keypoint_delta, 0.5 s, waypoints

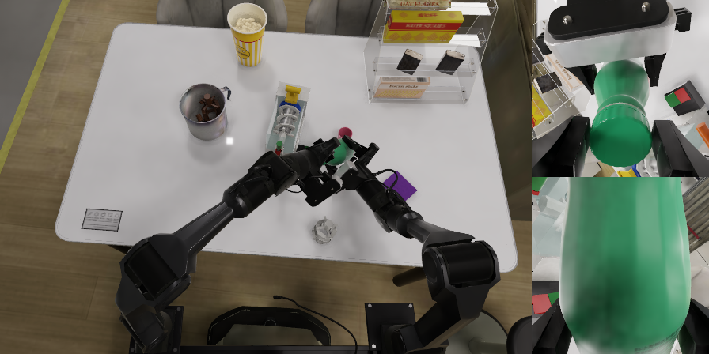R 193 838 417, -47 21 86, 55 -69 47, 62. L 129 747 356, 51 71 48, -67 68 -28, 40. Camera 978, 1 92 38, 100 -1 0

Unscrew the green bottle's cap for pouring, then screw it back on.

R501500501503494502490509493 L498500496483508505512494498
